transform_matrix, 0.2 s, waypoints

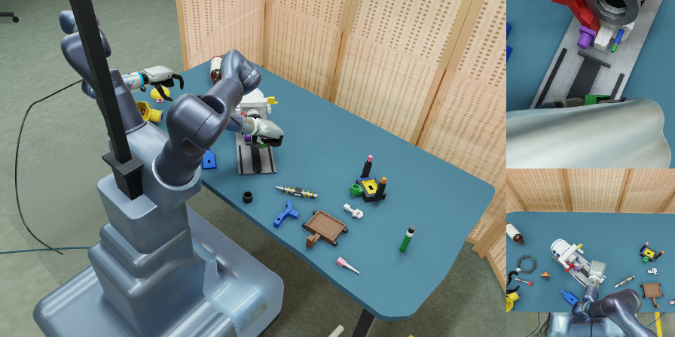R 413 -19 63, 10 38 -92, 96 -28 -1, 14, tips -9 95 113, -27 108 145, -30 77 98, -43 78 81, -58 81 72. L 339 373 128, 37 -45 -82, 93 13 35, 56, tips -2 84 128, 14 128 150, 17 78 90, 32 83 76, 51 85 69. Camera -399 -758 994, 52 50 -69, 70 -71 1
right matrix: 0.260 0.960 0.101 0.413 0.880 -0.278 0.385 -0.019 0.398 -0.011 -0.917 0.063; gripper: 0.014; thumb: -0.009 0.095 0.113; index: -0.027 0.108 0.145; middle: -0.030 0.077 0.098; ring: -0.043 0.078 0.081; little: -0.058 0.081 0.072
left matrix: 0.054 0.928 0.368 0.339 0.885 0.125 -0.447 0.373 -0.462 0.350 -0.815 0.128; gripper: 0.056; thumb: -0.002 0.084 0.128; index: 0.014 0.128 0.150; middle: 0.017 0.078 0.090; ring: 0.032 0.083 0.076; little: 0.051 0.085 0.069

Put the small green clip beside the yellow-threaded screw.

right matrix: 0.154 0.988 0.021 0.416 0.978 -0.155 0.143 -0.047 0.144 -0.001 -0.990 0.063; gripper: 0.000
left matrix: 0.052 0.930 0.364 0.339 0.885 0.126 -0.448 0.373 -0.462 0.346 -0.817 0.128; gripper: 0.060; thumb: -0.002 0.085 0.127; index: 0.015 0.126 0.150
